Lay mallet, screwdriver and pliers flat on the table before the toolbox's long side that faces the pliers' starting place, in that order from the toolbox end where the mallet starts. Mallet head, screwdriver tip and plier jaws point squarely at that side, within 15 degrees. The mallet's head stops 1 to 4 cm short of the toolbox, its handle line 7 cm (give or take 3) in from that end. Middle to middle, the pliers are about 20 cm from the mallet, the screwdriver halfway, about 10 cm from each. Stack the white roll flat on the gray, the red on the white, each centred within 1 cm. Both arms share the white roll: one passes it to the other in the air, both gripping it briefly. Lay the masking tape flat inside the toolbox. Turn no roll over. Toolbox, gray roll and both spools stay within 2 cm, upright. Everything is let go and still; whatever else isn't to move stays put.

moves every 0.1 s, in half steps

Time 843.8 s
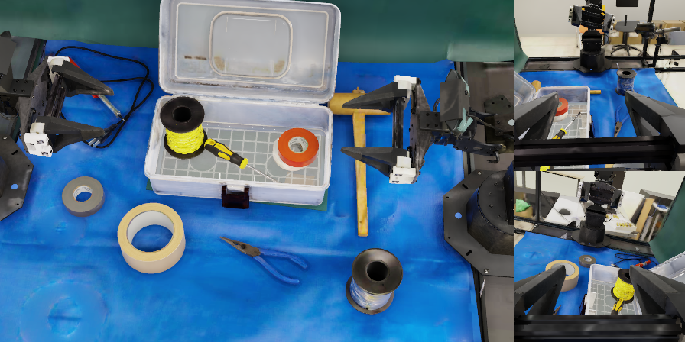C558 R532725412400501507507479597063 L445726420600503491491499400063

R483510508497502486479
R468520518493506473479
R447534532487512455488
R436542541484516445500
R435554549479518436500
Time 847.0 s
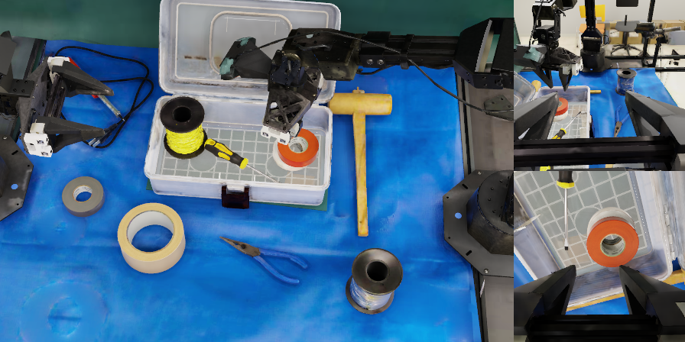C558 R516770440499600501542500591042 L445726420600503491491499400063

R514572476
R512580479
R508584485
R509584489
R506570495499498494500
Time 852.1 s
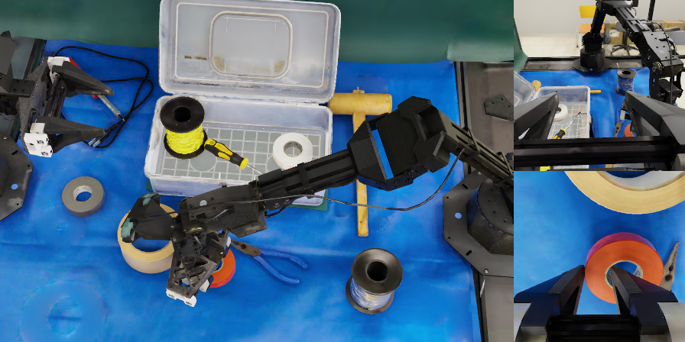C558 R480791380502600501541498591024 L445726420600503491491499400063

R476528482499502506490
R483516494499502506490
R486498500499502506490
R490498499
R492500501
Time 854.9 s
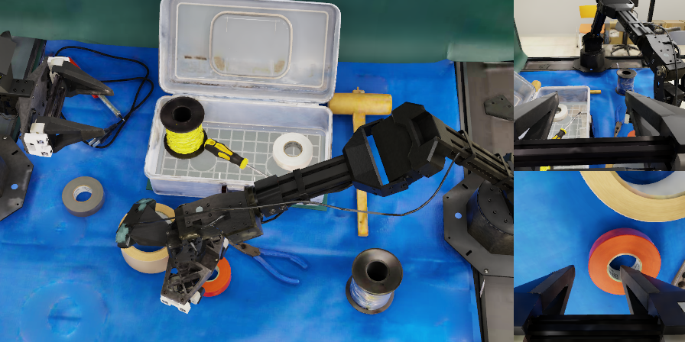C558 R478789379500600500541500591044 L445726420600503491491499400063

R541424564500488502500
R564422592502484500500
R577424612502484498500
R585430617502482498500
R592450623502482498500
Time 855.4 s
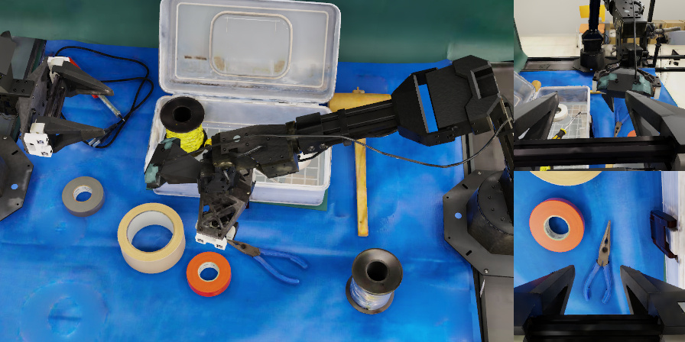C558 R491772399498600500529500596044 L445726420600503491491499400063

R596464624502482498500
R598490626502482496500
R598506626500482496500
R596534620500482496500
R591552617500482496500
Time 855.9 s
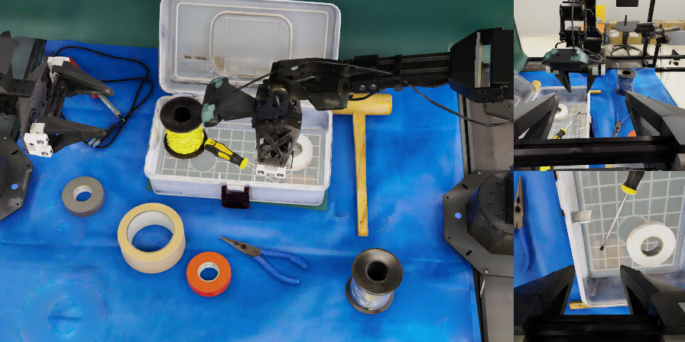C558 R511769427498600501514499599044 L445726420600503491491499400063

R574564589500486496500
R559562564500488496500
R535544530500492496500
R519526510
R512518499
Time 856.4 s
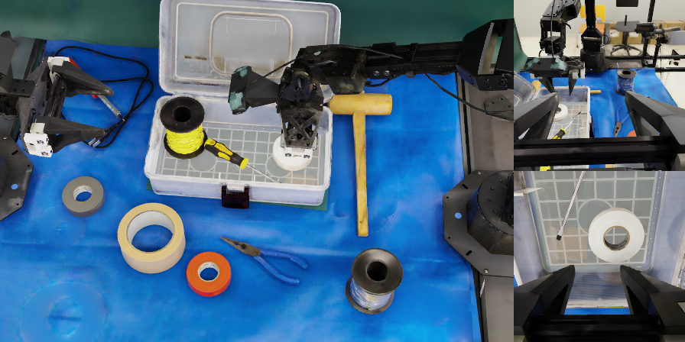C558 R519776439497600502509499600044 L445726420600503491491499400063

R510516497
R512516497
R511516495
R508512499
R506510499
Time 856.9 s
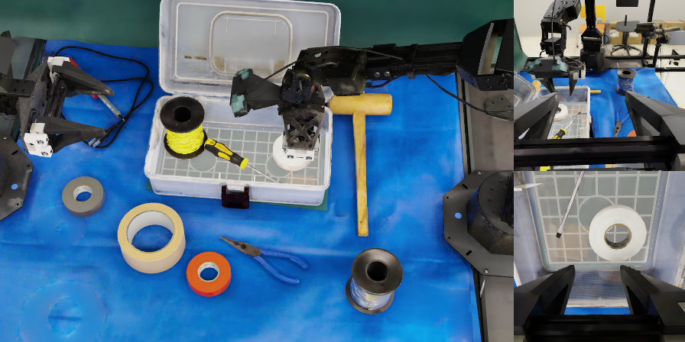C558 R520777438498600501508499600044 L445726420600503491491499400063

R502508498
R502506498
R502504500
hold
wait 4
R490518497
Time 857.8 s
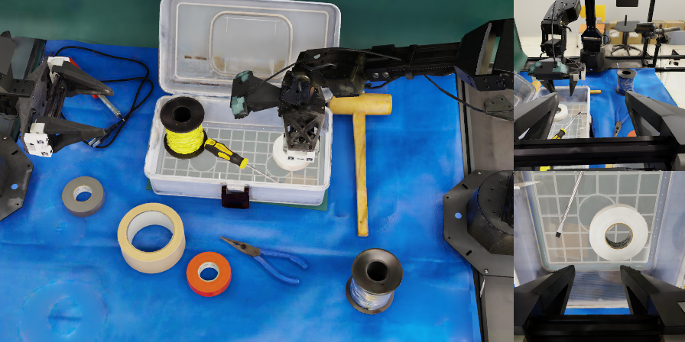C558 R520778438499600501508499600044 L445726420600503491491499400063

R479536496
R477550496
R479554492
R485550496
R494546497
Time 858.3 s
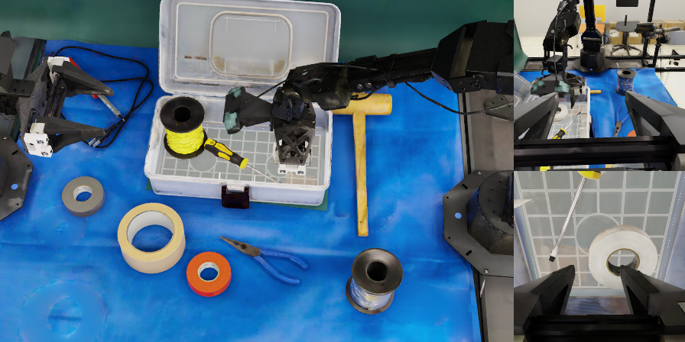C558 R517789438500600501507499600044 L445726420600503491491499400063

R496536500
R499530506
R498516504
R498506500
hold
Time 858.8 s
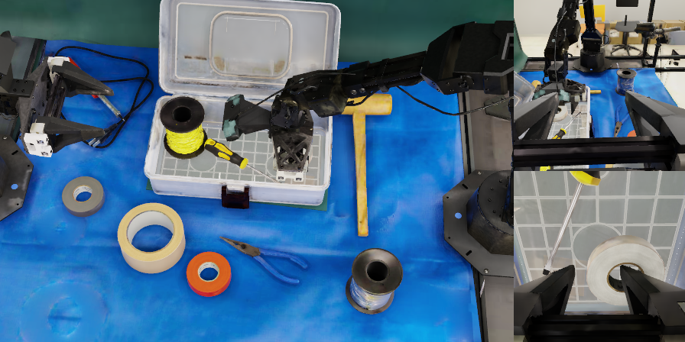C558 R516794438500600501507499600044 L445726420600503491491499400063

hold
hold
R500500502500502500460 L500500500500500500481
R500500502500502500460 L500500500500500500481
R500498502500502500470 L500500500500500500490
R502498500500500500477
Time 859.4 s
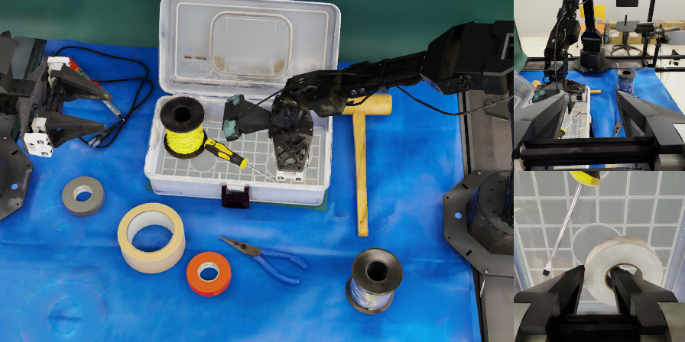C558 R516794438499600501507499600024 L445726420600503491491499400045

R500498500500500500477
R500500502500500500477
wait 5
R500488500
R502478500
R491462493506500501490
R480450484510500503490
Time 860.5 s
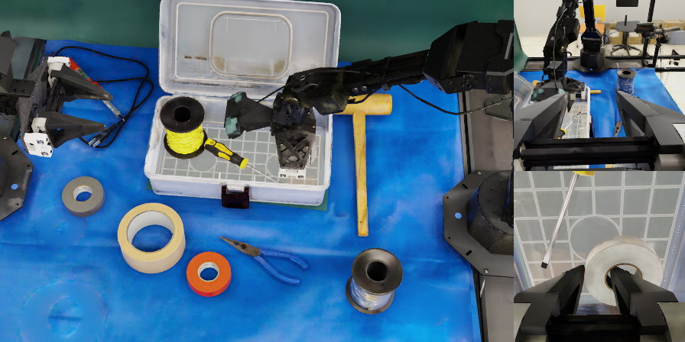C558 R518793439502600501509499600024 L445726420600503491491499400045

R462426466525498503490
R450408447534494502490
R438394428544492501490 L523504506504498516500
R431386423550492501490 L546506513507494531500
R422402410552492500490 L577514526512492553500
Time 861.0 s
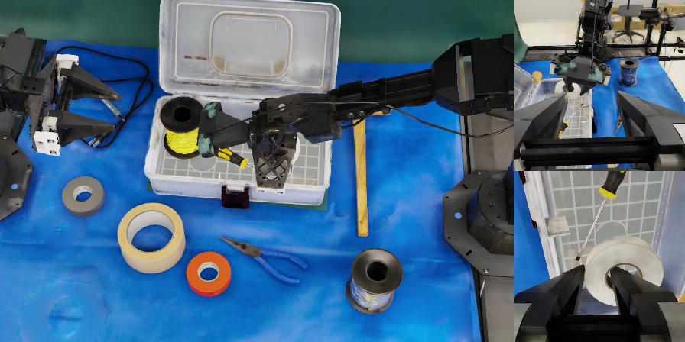C558 R508774427504595530509470595024 L450727421598516493493501400045

R417424400552494498490 L595522538513490567500
R416458394550496499490 L597534538504490574500
R416476392548496499490 L592538534490490576500
R430486411540496500490 L583540519476494573500
R444486428530496503490 L577538508466496572500
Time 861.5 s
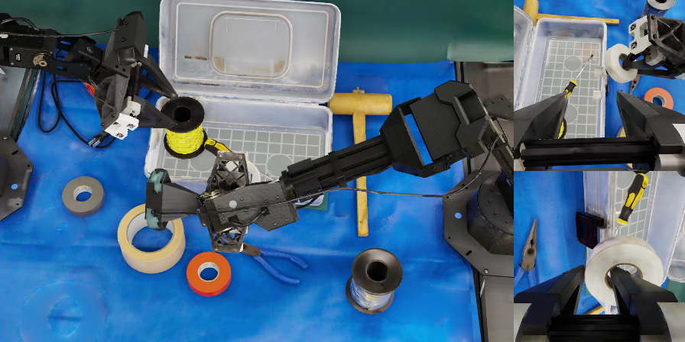C558 R492768407506580560505440580024 L470737427573568496499495400045

R465486458519498504490 L570534492457504569500
R482484480509500505490 L565528483455510565500
R489484489505500506490 L558518480450516558500
R491484495503500506490 L554512476446522554500
R493486495503500506490 L546504483443528546500
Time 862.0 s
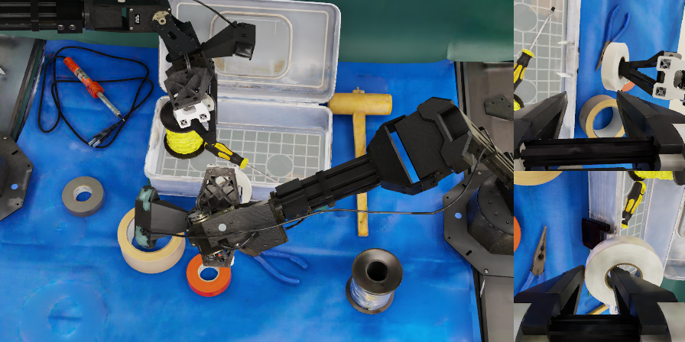C558 R489768404507577564505436577024 L484746424533588466501463407045

R493486495503500506490 L539498488440532543500
R495488492 L526490495439536535500
R497494494 L516486502439540529500
R499496492 L507492491455528515500
R500498496 L499502476472518505500
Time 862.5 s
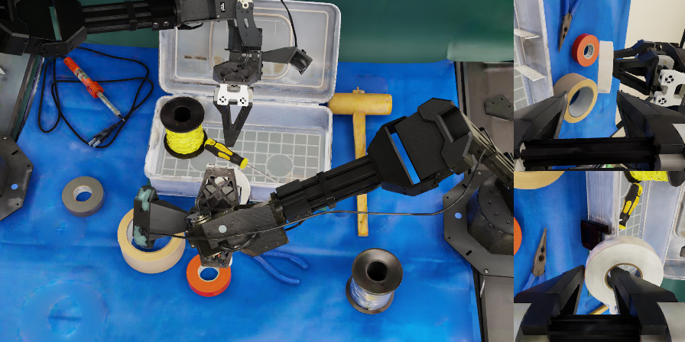C558 R488767403505576564506435576024 L490753423493568427500426432045

L497492474487510495500
L496478482493506493500
L495470487497504492500
L495472490497502494500
L495472490497504494500
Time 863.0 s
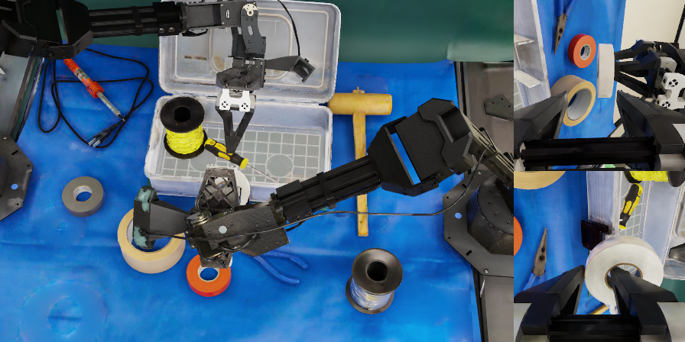C558 R488767403505576564506435576024 L491754421492565425498424435045

L495474490497504494500
L495474492497502494500
L497478494499502494500
L498484496
L498492498
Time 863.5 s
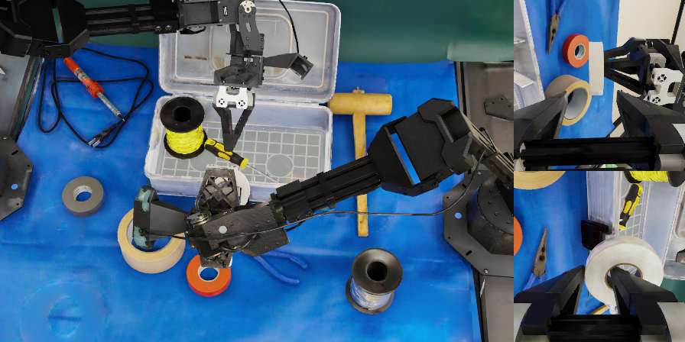C558 R488767403505576564506435576024 L490751420492565424496424436045

hold
hold
hold
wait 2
L498510486
L497518472
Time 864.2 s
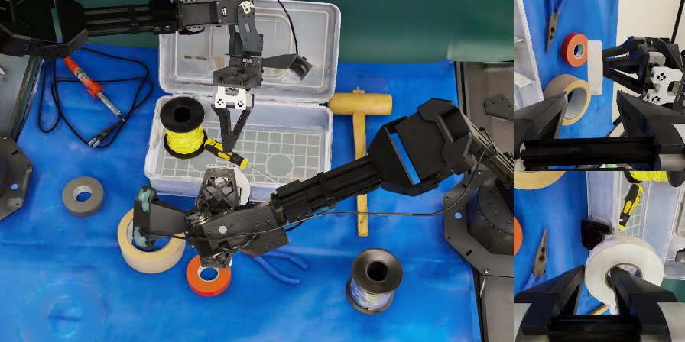C558 R488767403505576564506435576024 L490752419492564424496424436045

L498520466
L496520466
L499520470
L497522474
L498514484
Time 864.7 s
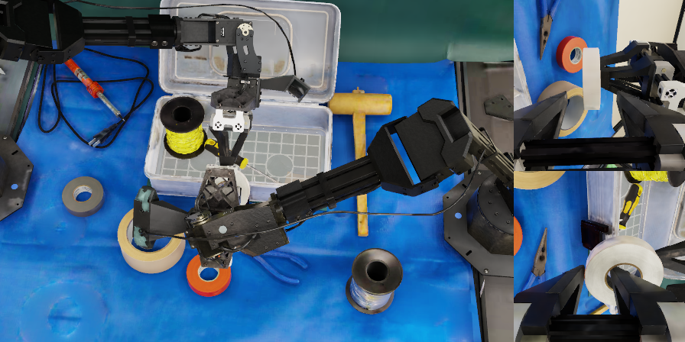C558 R488767403505576564506435576024 L489756413492565424495424436045

L501506492
hold
hold
hold
L500502502500498500460
L500502502500498500460
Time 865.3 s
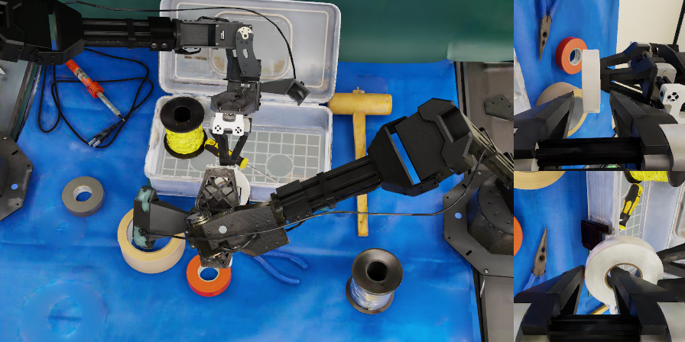C558 R488767403505576564506435576024 L489757412492565424495424436024

L500500502500500500470
L500500500500500500483
L500498500500500500483
L502500500500500500483
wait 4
R500500500500500500520
R500500500500498500520
R500502500500500500515
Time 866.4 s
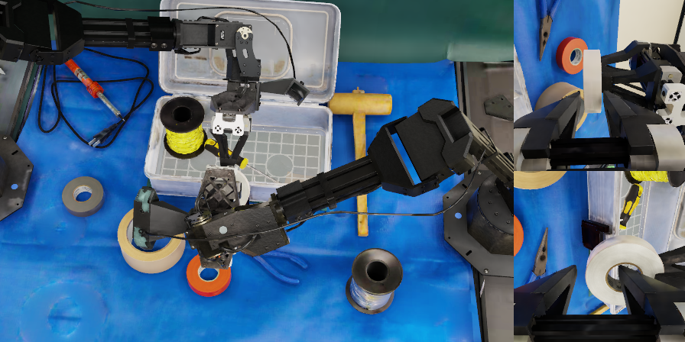C558 R488767403505576564506435576040 L489757412492565424496424435018

hold
hold
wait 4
R499490492
R498482484
R497470472
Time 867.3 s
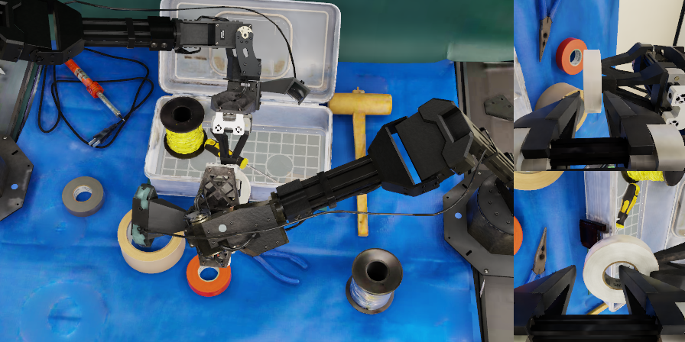C558 R488764402505576564508435576041 L489756412493565424495424435018

R498466464
R511458451492492497500
R522452439483488494500
R549460450461478490500
R571472466441468490500
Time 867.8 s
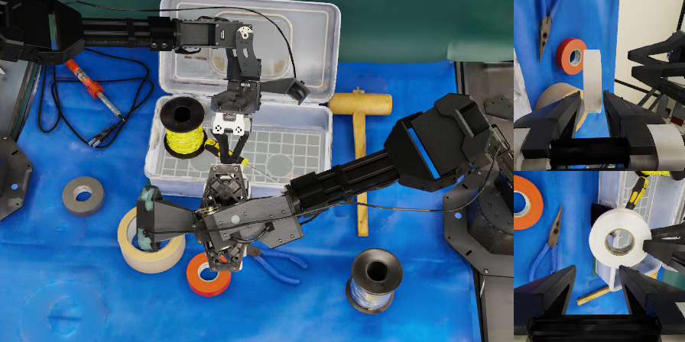C558 R493754393502585553498447585041 L489756412493565424495424435018

R588490480428464488500 L476504505500498500490
R593500490426464486500 L455510511500494500490
R598506491426466484500 L418512521500490498490
R599508487426466484500 L393514530502488498490
R601508483428468484500 L375520538502484498490
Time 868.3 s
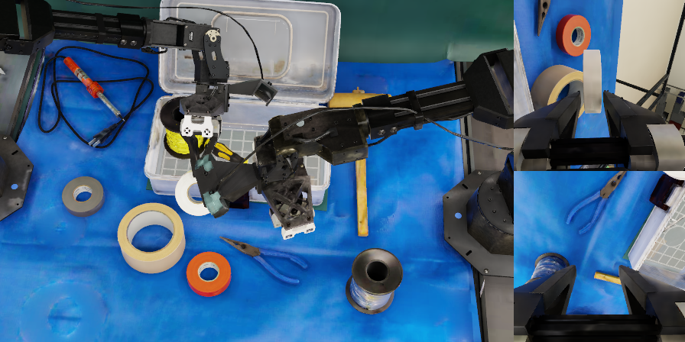C558 R513751392503600502468499595041 L475760414496564424498424436018

R603508481432470485500 L367524537500484500490
R621510481467490494500 L361530537500482502490
R639510479500508502500 L361530533500484502490
R646512474519514504500 L359532531500484502490
R644516472523514506500 L359534531500484502490
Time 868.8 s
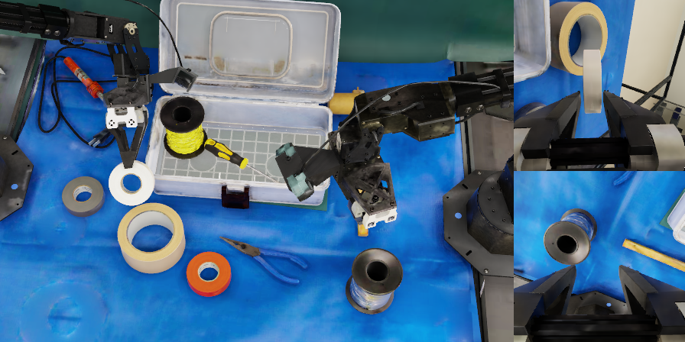C558 R541750390500600491469508595041 L446764420506565424505424436018

R617520481520510502500 L364536529500484502490
R593520486516506500500 L368534524498486504490
R553520492510502495500 L393530518498488504490
R525520493505498491500 L417524513498492504490
R510520495503498490500 L448516504496496504490
